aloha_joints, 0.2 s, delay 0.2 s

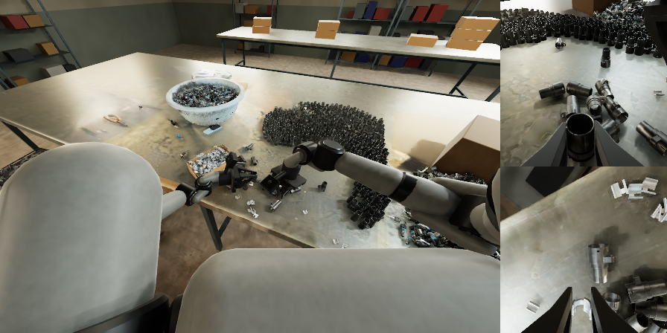R joints -27 43 -47 -120 -35 13 -90, 418 -51 105, -17 14 -98, 77 64 -4, 13. L joints -20 41 -45 -79 37 -27 -49, 510 47 104, 24 -96 -13, -97 -24 0, 18. Torso joints 702. Base. Camera 61 61 610, 70 0 -71, 0 -100 0
[-0.343, 0.714, -0.782, -1.381, 0.639, -0.465, -0.857, 0.20, -0.474, 0.750, -0.816, -2.099, -0.602, 0.225, -1.578, 0.15, 0.702, 0.000, 0.000, 0.000]

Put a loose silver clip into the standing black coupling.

[-0.319, 0.663, -0.912, -1.542, 0.511, -0.364, -0.598, 0.00, -0.382, 1.056, -0.558, -2.199, 0.006, 0.417, -1.368, 0.00, 0.702, 0.000, 0.000, 0.000]
